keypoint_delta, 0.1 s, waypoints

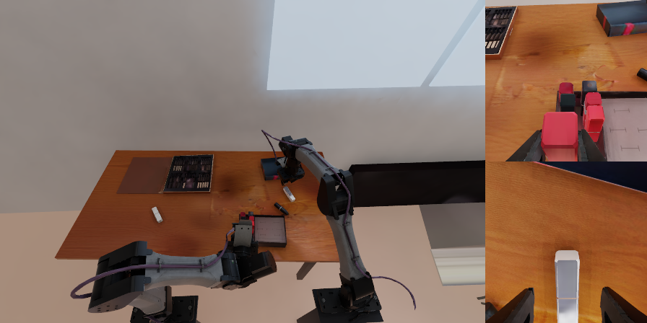R 210 818 599, -1 100 3, 93 0 38, 40. L -1 724 316, 3 41 91, 100 1 -3, 19. Camera 884, 0 75 67, 100 0 0

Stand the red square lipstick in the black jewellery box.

R497508508505501476513501481 L503507523481501499519501498
